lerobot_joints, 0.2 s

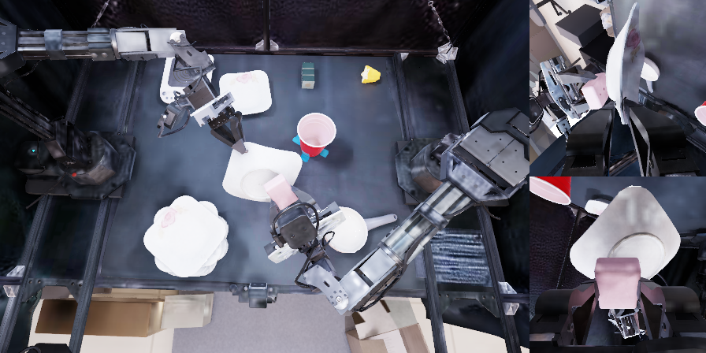R joints 44 25 -7 -67 101 97, -142 -47 238, 86 42 -30, -50 82 -27, 35. L joints 16 -3 16 -56 64 -152, -51 38 260, -64 -49 -59, 71 -10 -70, 7. Camera -314 -22 805, 35 2 -94, 3 -100 -1
{"right_j1.pos": 44.2, "right_j2.pos": 24.5, "right_j3.pos": -7.2, "right_j4.pos": -67.1, "right_j5.pos": 100.9, "right_j6.pos": 97.1, "right_grip.pos": 58, "left_j1.pos": 15.9, "left_j2.pos": -3.4, "left_j3.pos": 16.4, "left_j4.pos": -55.9, "left_j5.pos": 64.0, "left_j6.pos": -151.9, "left_grip.pos": 12}

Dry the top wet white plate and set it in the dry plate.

{"right_j1.pos": 41.3, "right_j2.pos": 26.4, "right_j3.pos": -9.5, "right_j4.pos": -67.7, "right_j5.pos": 97.9, "right_j6.pos": 96.5, "right_grip.pos": 0, "left_j1.pos": 19.4, "left_j2.pos": -4.0, "left_j3.pos": 20.5, "left_j4.pos": -61.8, "left_j5.pos": 61.8, "left_j6.pos": -158.3, "left_grip.pos": 0}
